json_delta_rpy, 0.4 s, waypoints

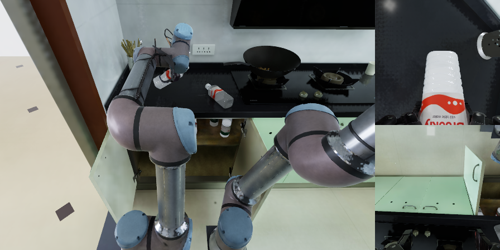R 146 -548 397, 49 -11 -87, 5 99 -10, 88. L 702 69 110, 46 24 -85, 79 33 52, 59. Camera -255 -2 583, 75 -2 -66, -2 -100 1

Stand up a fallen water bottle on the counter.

{"left": {"position": {"x": -66.5, "y": -9.6, "z": 27.5}, "rotation": {"roll": -32.5, "pitch": -8.3, "yaw": 29.9}, "grip": 0.22}}
